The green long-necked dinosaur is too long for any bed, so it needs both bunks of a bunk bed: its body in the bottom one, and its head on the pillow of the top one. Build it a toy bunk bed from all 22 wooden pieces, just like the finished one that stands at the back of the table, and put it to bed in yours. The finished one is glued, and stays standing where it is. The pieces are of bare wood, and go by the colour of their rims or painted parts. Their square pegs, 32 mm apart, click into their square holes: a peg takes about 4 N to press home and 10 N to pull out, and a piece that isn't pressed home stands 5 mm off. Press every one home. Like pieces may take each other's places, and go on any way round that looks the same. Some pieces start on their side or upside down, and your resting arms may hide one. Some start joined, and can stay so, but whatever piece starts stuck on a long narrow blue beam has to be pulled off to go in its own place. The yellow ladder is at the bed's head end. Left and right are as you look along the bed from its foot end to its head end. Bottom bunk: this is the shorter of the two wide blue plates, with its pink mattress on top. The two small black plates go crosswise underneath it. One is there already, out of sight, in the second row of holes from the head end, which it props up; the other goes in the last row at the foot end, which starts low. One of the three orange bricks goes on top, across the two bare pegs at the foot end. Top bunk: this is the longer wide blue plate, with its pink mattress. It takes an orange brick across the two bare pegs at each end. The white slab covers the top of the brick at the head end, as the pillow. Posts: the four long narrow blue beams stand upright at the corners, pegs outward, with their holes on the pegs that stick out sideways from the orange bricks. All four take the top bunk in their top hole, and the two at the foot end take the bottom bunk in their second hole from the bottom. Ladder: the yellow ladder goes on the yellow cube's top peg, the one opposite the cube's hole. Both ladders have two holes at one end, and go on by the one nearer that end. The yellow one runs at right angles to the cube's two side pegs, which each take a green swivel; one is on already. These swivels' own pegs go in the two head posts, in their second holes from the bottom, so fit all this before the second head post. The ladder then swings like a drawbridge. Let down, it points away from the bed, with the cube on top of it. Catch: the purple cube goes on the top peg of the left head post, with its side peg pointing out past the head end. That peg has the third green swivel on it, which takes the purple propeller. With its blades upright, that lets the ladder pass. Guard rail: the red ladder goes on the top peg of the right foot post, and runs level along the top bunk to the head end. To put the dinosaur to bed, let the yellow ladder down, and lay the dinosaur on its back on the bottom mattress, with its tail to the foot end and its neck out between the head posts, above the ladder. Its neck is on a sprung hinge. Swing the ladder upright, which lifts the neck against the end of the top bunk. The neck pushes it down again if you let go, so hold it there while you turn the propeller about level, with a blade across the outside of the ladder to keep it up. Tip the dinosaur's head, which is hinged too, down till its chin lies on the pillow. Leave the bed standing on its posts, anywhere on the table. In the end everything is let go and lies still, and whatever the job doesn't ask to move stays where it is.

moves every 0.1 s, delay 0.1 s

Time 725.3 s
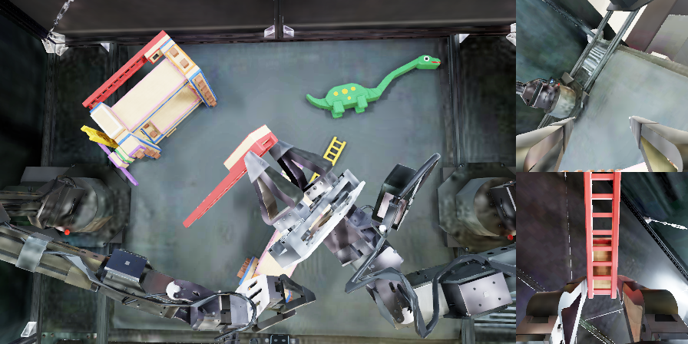C584 R497591263436495576443437448031 L513650206586545477550432554053

R498481475509499483490 L485472474481510490500
R499486479507498486490 L486475479483508491500
R499490483505498489490 L488478484486506492500
R499493490502498494490 L492487490491504496500
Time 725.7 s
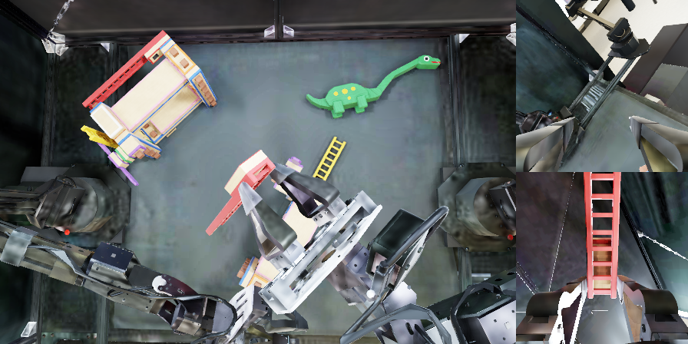C584 R496586255434500575432456441031 L509641198587529461548437560053

R499496491502498495490 L493489493492503496500
R499498491502498495490 L493490494492502496500
R499498490502498495490 L493488494492502496500
R499499491502498496490 L493490496493502497500
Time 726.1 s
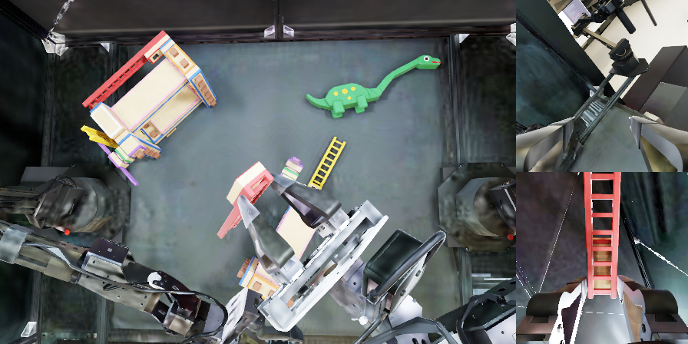C584 R496585253434502575430463439031 L507638196587522456547438563053

R499498493502499497490 L494492496494502498500
R499498493502499497490 L494492496494502498500
R499498493501498497490 L495494497495502498500
R499499493501498497490 L495493497495502498500
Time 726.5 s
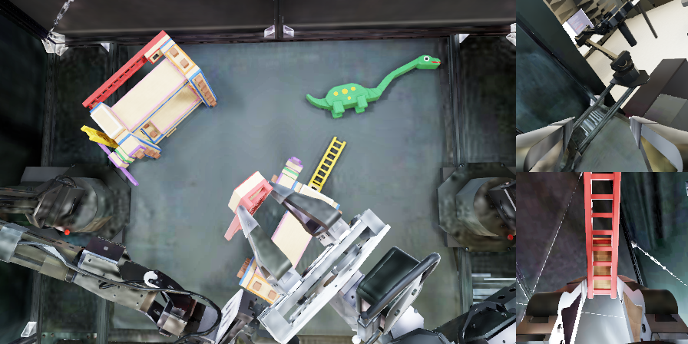C584 R496585250433503574429469437031 L506635194587517453547440565053

R499498495 L496495498496501498500
R499498497 L497499499497500499500
R500498498 L498501499
R500498498 L498501499
